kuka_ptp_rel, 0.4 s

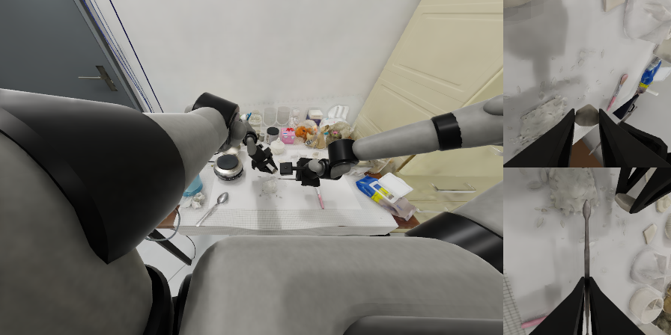R joints 40 146 61 -142 73 34 -5, 449 -129 83, 38 16 -91, 93 -3 38, 5. L joints -61 -14 -4 -3 50 74 -13, 518 -38 60, -12 -68 -72, 20 -73 66, 27. Torso joints 548. Base. Camera 61 59 548, 69 0 -72, 1 -100 0

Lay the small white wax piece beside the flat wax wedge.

R: PTP_REL {A1 -2.97, A2 1.62, A3 -1.33, A4 -1.52, A5 0.44, A6 -1.91, A7 -4.86}
R: GRIP(0.0)
L: PTP_REL {A1 -0.69, A2 -2.73, A3 -7.01, A4 -4.07, A5 -6.14, A6 -2.39, A7 -3.31}
L: GRIP(16.5)
